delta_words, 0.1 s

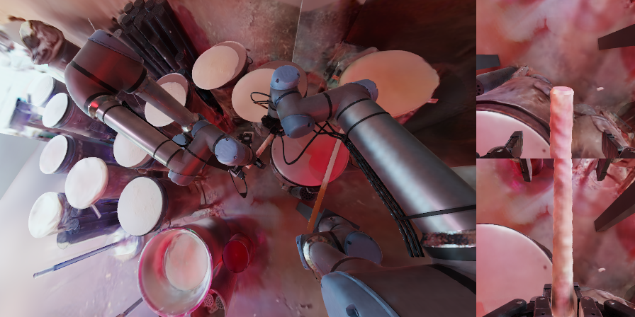R 20 640 253, -10 99 -13, -78 0 63, 26. L -77 644 137, 12 98 14, -78 0 62, 88. Camera 1595, -23 95 20, 97 24 0

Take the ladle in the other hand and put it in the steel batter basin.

R right 0 close 26 L right 0 tipaway 0 close 4
